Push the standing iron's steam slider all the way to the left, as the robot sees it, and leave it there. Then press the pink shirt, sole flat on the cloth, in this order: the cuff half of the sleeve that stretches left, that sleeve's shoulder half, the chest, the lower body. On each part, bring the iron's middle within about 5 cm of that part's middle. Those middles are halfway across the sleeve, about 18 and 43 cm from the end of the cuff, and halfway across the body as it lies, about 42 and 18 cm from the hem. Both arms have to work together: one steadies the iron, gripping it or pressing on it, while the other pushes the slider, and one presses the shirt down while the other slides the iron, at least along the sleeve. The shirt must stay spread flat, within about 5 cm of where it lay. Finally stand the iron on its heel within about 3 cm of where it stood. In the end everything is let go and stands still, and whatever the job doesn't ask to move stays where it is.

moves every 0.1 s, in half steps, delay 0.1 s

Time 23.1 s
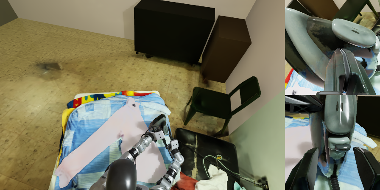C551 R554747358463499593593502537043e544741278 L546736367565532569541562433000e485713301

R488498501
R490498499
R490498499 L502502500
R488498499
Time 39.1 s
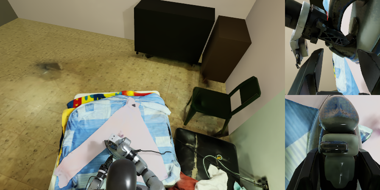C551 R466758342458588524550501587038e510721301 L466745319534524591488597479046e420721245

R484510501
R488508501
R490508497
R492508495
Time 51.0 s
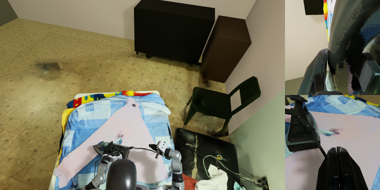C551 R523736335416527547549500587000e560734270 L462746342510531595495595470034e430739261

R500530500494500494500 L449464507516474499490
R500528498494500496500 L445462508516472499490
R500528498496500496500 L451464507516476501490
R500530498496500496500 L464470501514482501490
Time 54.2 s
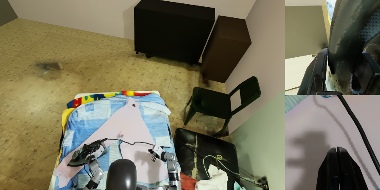C551 R523763336424548544550500587000e557736269 L416747337440530574516595474034e434742262

R496524496496498496500 L458470499511482509490
R496526498496498496500 L452472497511480509490
R496524498496500496500 L454474497511480509490
R496524496496498496500 L458476497509482509490
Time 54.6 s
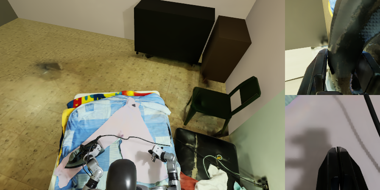C551 R523766336425550543550500587000e556737270 L410747336433530568518595477034e435742264

R496522496496498496500 L464474500509484511490
R496524498496498496500 L472480502511488511490
R496526498496500494500 L480486503511492511490
R496528496496500494500 L486488503509496509490
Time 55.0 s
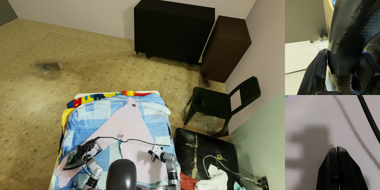C551 R524769336426553542550500587000e556737270 L407749336429529564520596478034e436742265

R494526496496498494500 L488486503509498511490
R494524496496498496500 L486486501509498511490
R494522496 L488486501509496511490
R496516496 L488480503509496511490
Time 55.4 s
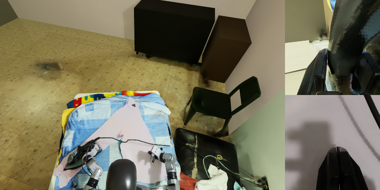C551 R524773335428555542550500587000e555737271 L407751336429529564519596479034e437743264

R496514498498498496500 L488480503507496509490
R494516498 L490484503507498509490
R496518496496498496500 L490486503507498509490
R496516496 L492486501505498508490
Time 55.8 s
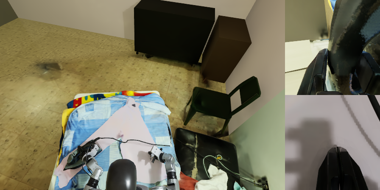C551 R524775335429557541550500587000e555737271 L406751336429527565519596480034e437743264

R496514496 L492488501505498508490
R496514496498498496500 L492490499503498508490
R494516496 L492492499503498508490
R494512496 L492492499503498508490
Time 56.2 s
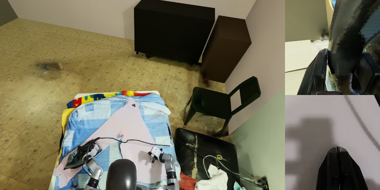C551 R524776335430558541550499587000e555737272 L406751336429526565518596481034e438744264

R494512496496498498500 L492492499504498506490
R496512496 L492494499504498506490
R498514496 L492496499502498506490
R498516494 L492498497502498506490
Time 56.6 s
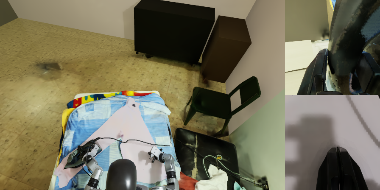C551 R524777336430558541550499587000e555737272 L406751336428525565518597482034e438744264

R499518492496498496500 L492500497
R499520490494500496500 L492502497
R499520490494500498500 L494502498
R499518490494500498500 L494502496
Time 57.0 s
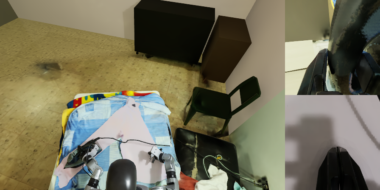C551 R524777336429558541549499587000e555737272 L406751336428524566516597483033e438744264

R499518490494500498500 L494502496
R499518490492500497500 L494502496
R499518490492500497500 L494502496
R499518490494500498500 L494502496
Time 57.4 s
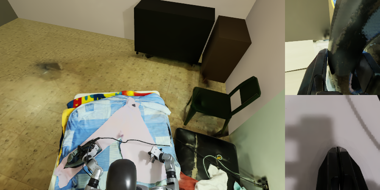C551 R524777336429558541549499587000e555737273 L406751337428523566516597483033e438744264

R499518490494500498500 L496502496
R499516490494500498500 L496502496
R499518490492500497500 L496502496
R499518490492500497500 L496498498500498498490
